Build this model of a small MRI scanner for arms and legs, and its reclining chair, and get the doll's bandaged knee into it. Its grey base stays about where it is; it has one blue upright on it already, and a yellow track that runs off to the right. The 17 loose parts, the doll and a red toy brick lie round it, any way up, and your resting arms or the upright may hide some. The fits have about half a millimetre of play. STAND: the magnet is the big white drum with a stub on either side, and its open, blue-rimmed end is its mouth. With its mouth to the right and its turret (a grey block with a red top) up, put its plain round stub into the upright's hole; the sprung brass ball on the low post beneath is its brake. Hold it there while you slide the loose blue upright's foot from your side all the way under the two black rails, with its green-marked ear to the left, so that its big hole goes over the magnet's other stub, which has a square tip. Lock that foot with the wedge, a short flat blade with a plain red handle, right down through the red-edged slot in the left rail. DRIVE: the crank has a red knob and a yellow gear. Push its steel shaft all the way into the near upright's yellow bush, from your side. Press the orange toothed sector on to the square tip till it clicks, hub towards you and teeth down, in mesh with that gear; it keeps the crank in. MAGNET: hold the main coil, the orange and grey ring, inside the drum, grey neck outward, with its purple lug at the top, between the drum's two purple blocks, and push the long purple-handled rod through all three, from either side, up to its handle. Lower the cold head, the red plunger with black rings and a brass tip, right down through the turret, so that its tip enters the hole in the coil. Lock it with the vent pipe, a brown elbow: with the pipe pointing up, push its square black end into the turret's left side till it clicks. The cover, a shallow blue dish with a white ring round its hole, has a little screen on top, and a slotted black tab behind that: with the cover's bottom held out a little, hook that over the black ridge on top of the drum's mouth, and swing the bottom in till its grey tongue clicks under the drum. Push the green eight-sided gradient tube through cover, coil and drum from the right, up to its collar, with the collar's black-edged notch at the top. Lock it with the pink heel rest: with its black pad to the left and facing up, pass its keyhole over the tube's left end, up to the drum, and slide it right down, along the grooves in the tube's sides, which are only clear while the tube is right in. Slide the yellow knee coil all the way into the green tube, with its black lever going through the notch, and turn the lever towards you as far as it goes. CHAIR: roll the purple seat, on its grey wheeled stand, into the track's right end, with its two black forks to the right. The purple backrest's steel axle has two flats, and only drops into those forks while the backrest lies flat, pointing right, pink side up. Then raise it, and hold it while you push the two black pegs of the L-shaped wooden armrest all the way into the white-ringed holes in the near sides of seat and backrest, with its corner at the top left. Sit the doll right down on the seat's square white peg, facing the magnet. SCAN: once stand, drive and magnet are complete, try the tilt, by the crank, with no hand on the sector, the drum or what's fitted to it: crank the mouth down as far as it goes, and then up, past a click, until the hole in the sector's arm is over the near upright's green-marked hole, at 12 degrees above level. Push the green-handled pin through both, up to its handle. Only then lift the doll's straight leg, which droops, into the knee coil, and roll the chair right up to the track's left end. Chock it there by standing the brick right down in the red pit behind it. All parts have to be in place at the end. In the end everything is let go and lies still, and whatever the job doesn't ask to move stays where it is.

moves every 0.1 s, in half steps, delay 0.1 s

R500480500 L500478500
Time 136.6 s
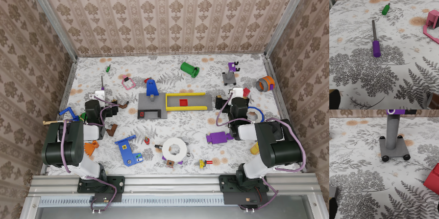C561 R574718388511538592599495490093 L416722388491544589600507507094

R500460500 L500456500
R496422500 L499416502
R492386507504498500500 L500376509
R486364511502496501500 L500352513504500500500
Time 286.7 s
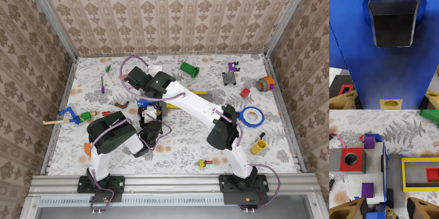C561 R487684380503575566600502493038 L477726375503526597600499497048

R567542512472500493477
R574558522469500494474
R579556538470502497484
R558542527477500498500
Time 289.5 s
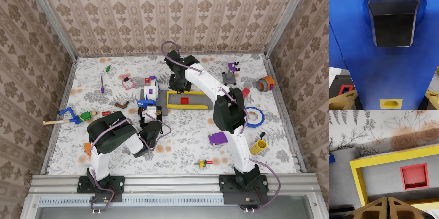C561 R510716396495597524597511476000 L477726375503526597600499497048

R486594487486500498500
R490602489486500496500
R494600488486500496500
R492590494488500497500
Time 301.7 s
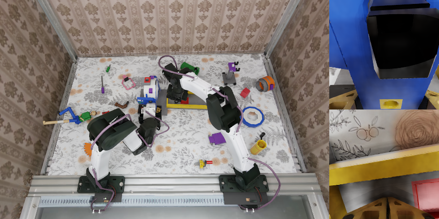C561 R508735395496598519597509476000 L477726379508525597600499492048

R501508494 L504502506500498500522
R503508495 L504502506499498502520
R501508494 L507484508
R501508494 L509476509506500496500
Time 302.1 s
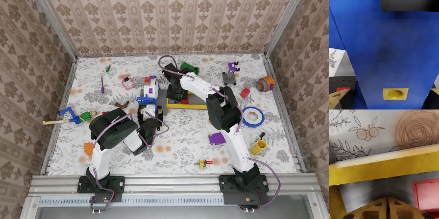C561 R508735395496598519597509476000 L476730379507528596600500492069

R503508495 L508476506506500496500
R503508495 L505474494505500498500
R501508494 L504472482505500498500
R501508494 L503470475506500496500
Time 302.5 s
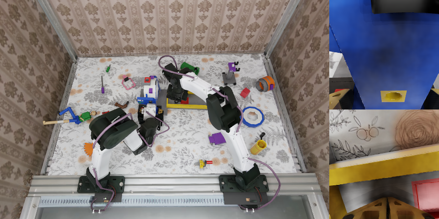C561 R508735395496598519597509476000 L476729379507528596600500492069

R503508495 L499470469506498496500
R503508495 L493476468
R501508494 L489478472504494497500
R501508494 L486480473504494497500
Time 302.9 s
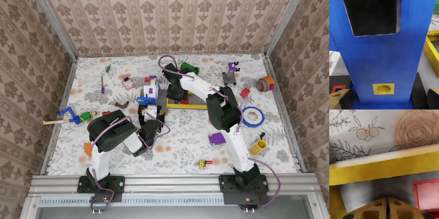C561 R508735395496598519597509476000 L478728376509527596600500490069

R501508494 L486480473504494497500
R501508494 L487482472503494499500
R501508494 L487482472503494499500
R501508494 L486482478504494497500
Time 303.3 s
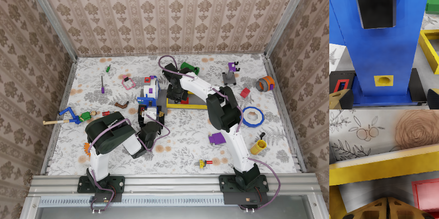C561 R508735395496598519597509476000 L478727373509527596600500490069

R503508495 L485484484504494497500
R501508494 L485486489503494499500
R501508494 L487486490503496499500
R503508495 L487486490504496497500
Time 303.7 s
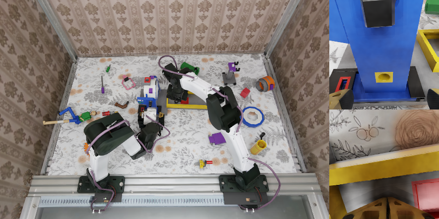C561 R508735395496598519597509476000 L478726372509527596600500491069

R503508495 L488486488505496498500
R503508495 L491488491504496497500
R501508494 L497488496504498497500
R501508494 L500488500504498495500
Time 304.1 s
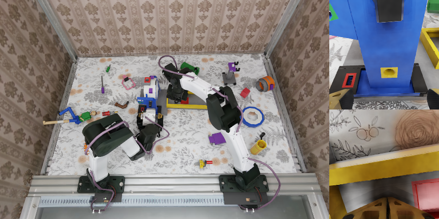C561 R508735395496598519597509476000 L476725371508527596600501492069

R503508495 L500494500
R501508494
R503508495
R501508494
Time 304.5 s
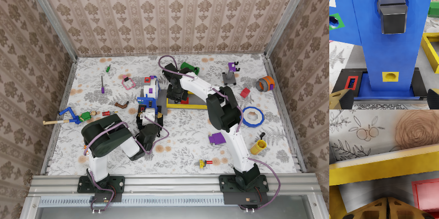C561 R508735395496598519597509476000 L476724371507526596600500493069

R501508494
R503508495
R501508494 L500504500
R501508494 L500504500
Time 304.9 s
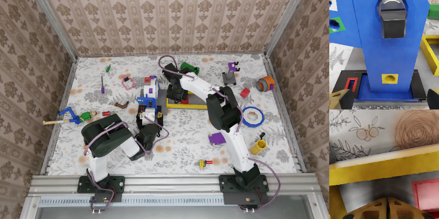C561 R508735395496598519597509476000 L476724371507525597600499493069

R503508495 L500506500
R501508494 L500506500
R503482495 L486492498498500504500
R501456494 L471478495497500507500
R507432494 L461462495497502507500
R512406499498502499500 L461452495494504508500
R534398489502500501500 L462464495492506512500
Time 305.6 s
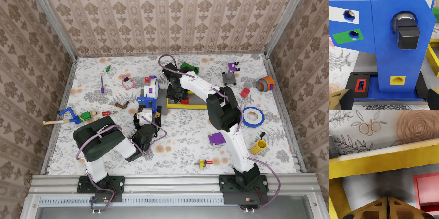C561 R507733394495598517597509476000 L473719369507524597600498493069

R558398476504498502500 L466482493488508516500
R567406466 L473500492486508520500
R577390472511498505500 L477506493486508520500
R577382479516496508500 L480504495487508518500
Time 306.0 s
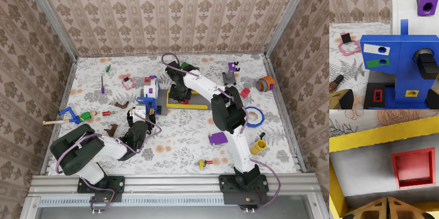C561 R512728389496599513597507477000 L467712369507524597600499493069

R578384475518494509500 L478502494488508516500
R556400489519494507500 L485502495491506514500
R557406487521494508500 L485502495491506514496
R561412483521492508500 L483502494491508514500
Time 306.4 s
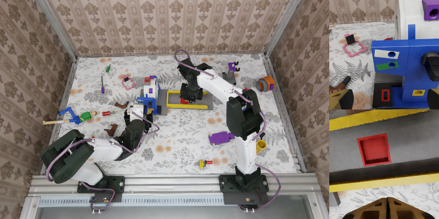C561 R523719383494599515597509478000 L465710368507526596600502492069

R575408473519494507500 L478494494491508514500
R561408487521494508500 L482494496492506512500
R560408486523494507500 L484496497490506511500
R564418477522492504500 L482498496490508513500
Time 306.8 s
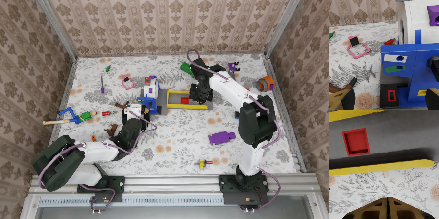C561 R533712379491598518597513481000 L462708368507528596600504491066

R575418469521492503500 L478490496490508513500
R562422481522494504500 L484490497492506512500
R562420481522492504500 L484490497491508514500
R567426472521492501500 L481488498490508513500
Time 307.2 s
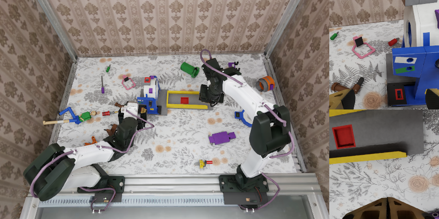C561 R542707374489597522597514483000 L459706367507530595599506491066

R577424464521492501500 L476478500490508511500
R563430470521492501500 L485476499493508510500
R565430466521492499500 L484470501492510512494
R567436461519490498500 L481464502492512512494
